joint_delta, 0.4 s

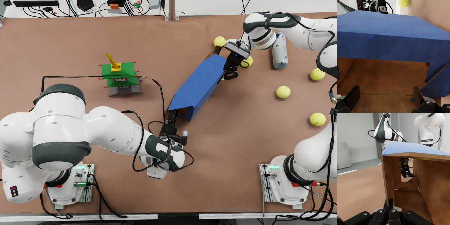R joints -14 52 31 -93 32 87 -136, 425 -221 135, -76 60 -23, 62 78 -3, 4. L joints -71 34 -14 -130 114 95 -73, 295 -4 119, 96 -28 -9, -9 -1 -100, 89. Camera -81 21 1039, 35 1 -94, 0 -100 -1

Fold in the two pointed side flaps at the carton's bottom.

R513521495522479505492496 L511535513546517515526501
